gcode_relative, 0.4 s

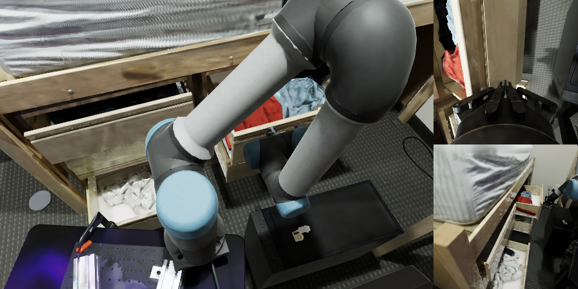R 268 -343 672, 55 0 -84, -84 1 -55, 1. Camera -214 5 1514, 53 -17 -83, -31 -95 -1

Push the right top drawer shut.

G91 G1 X19.8 Y-3.5 Z-1.0 A0.0 B0.0 C0.0 S0.0
